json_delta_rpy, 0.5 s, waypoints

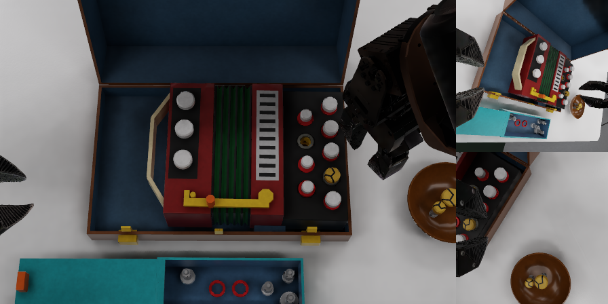R 453 -146 99, 0 0 -100, -82 -57 0, 25. L 375 243 155, 24 -69 -68, -94 -33 0, 30. Camera 159 0 861, 36 2 -93, 3 -100 -1

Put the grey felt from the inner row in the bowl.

{"right": {"position": {"x": 33.3, "y": 67.6, "z": -5.0}, "rotation": {"roll": -0.2, "pitch": -0.1, "yaw": -3.5}, "grip": 0.27}, "left": {"position": {"x": 0.0, "y": -0.2, "z": 0.1}, "rotation": {"roll": 0.0, "pitch": 0.1, "yaw": 0.0}}}
